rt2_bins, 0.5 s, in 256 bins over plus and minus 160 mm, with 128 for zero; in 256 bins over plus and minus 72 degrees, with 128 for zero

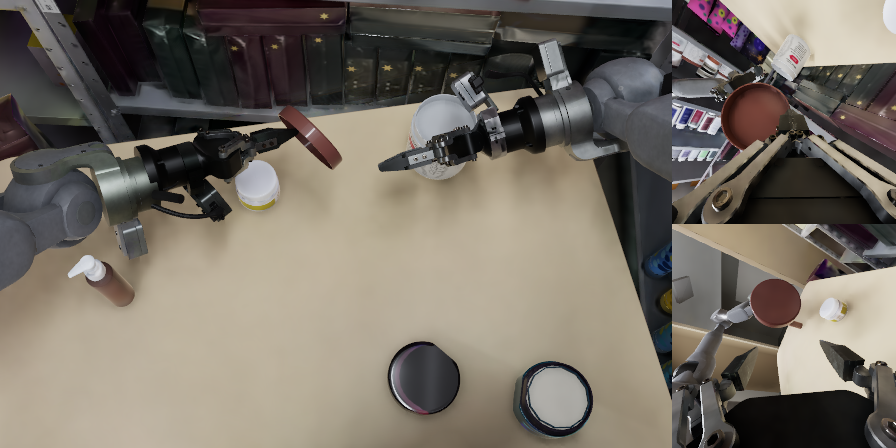R 471 76 179, -36 92 -17, 47 2 -88, 88. L 506 193 173, 55 -80 -23, 60 57 -56, 1. Camera 97 78 928, 36 5 -93, 14 -99 0

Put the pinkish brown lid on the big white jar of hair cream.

0 120 149 124 128 128 128 1 128 128 128 150 99 116 255
